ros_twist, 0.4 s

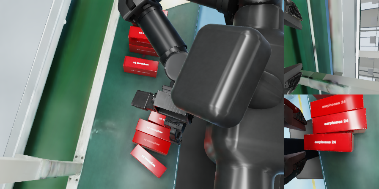R 77 10 71, -25 5 -97, -20 -98 0, 53. L 374 339 279, 93 -24 -27, -25 -97 2, 82. Camera 183 174 994, 5 -26 -96, -98 -19 0

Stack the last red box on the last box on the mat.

right_twist: {linear: {x: 0.034, y: -0.009, z: -0.034}, angular: {x: 0.00, y: 0.00, z: 0.00}}
right_gripper: {position: 0.054}
left_twist: {linear: {x: 0.000, y: 0.000, z: 0.000}, angular: {x: 0.00, y: 0.00, z: 0.00}}
left_gripper: {position: 0.082}
